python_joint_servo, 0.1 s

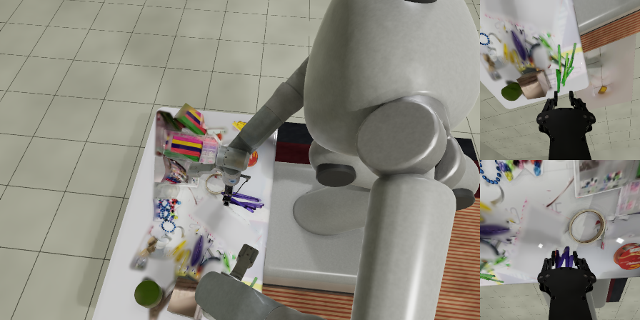R joints 17 -8 -50 -47 77 31 -56, 302 27 44, 7 1 -100, -14 -99 -2, 44. L joints -48 73 101 -92 11 2 -38, 262 382 154, 3 -10 -99, -93 36 -6, 29. Camera 215 500 1100, 5 -51 -86, -99 -11 0
right.servo_j([0.289, -0.140, -0.870, -0.824, 1.339, 0.536, -0.986])
right.gripper.move(0.044)
left.servo_j([-0.843, 1.271, 1.755, -1.608, 0.194, 0.027, -0.669])
left.gripper.move(0.029)

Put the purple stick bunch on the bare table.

right.servo_j([0.364, -0.193, -0.987, -0.653, 1.430, 0.437, -0.911])
right.gripper.move(0.000)
